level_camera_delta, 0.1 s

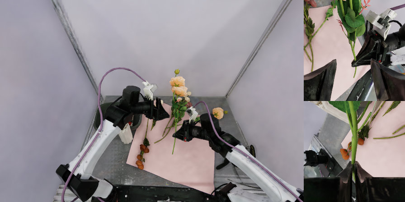R 107 640 302, -77 46 45, 64 62 46, 3. L 44 523 356, 86 38 35, 52 -56 -65, 59. Camera 884, -2 77 64, 100 2 0

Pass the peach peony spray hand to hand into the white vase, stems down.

R489468494515491507497 L496463492512504493501
